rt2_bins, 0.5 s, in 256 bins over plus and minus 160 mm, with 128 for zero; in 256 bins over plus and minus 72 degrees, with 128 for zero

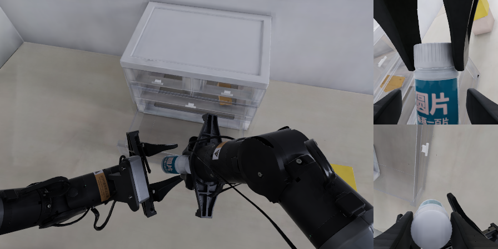R 273 -12 212, 22 46 -86, -95 -11 -30, 35. L 282 22 182, 60 -74 -29, -73 -35 -59, 61. Camera 104 -43 634, 51 11 -85, 21 -98 0

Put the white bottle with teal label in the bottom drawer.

0 128 128 128 128 128 128 255 128 128 128 128 128 128 98
